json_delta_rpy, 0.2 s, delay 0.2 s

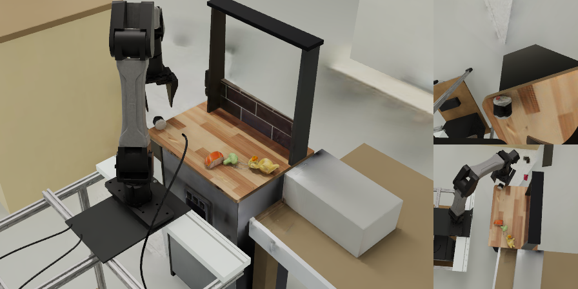R 235 225 83, -2 -2 -100, 93 -36 -1, 66. Camera -484 -834 927, 52 59 -61, 75 -66 0

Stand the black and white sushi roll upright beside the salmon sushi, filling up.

{"arm": {"position": {"x": -0.7, "y": -5.3, "z": -6.9}, "rotation": {"roll": -8.7, "pitch": 2.3, "yaw": 1.3}}}
